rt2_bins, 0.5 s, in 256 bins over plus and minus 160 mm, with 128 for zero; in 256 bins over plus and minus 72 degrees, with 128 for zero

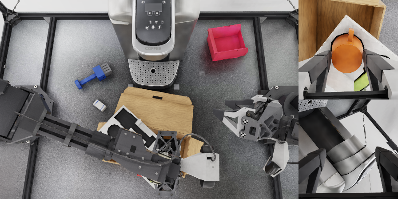R -32 -168 264, 37 78 -50, -48 62 62, 61. L -151 -40 153, 9 -14 -99, -100 3 -10, 39. Camera -165 1 815, 27 2 -96, 1 -100 -2

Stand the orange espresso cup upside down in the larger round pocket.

0 128 128 128 128 128 128 38 127 124 127 126 128 128 155
